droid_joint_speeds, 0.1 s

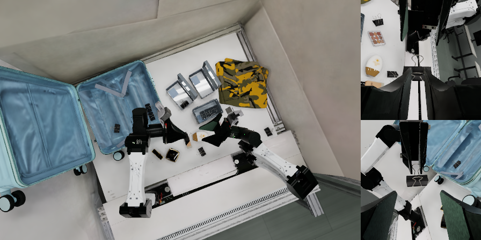R joints 23 63 21 60 -35 60, 241 -72 282, 49 83 26, 66 -17 -73, 73. L joints -22 102 95 -49 79 6, 272 22 295, -26 -95 -17, -67 5 75, 20. Camera 278 28 1061, 7 -3 -100, -36 -93 0

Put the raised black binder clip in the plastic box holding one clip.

[0.40, 0.27, 0.21, 0.01, 0.45, -0.16, 0.23, 0.00, 0.00, 0.00, 0.00, 0.00, 0.00, 0.95]
